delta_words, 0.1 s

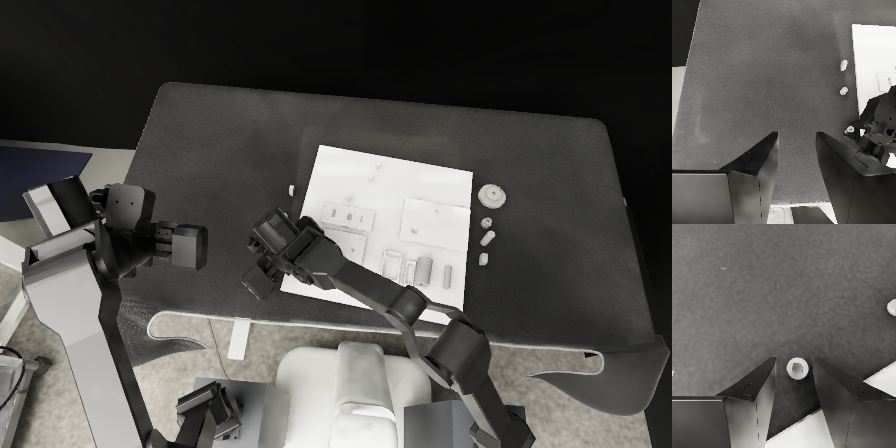R -120 827 317, -42 83 36, 65 0 76, 24. L -261 592 270, 9 77 63, 99 -1 -13, 25. Camera 854, 1 90 43, 100 -2 0

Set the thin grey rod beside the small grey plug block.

R left 1 up 1 away 2 tipaway 0 open 1 L right 0 tipaway 0 open 1
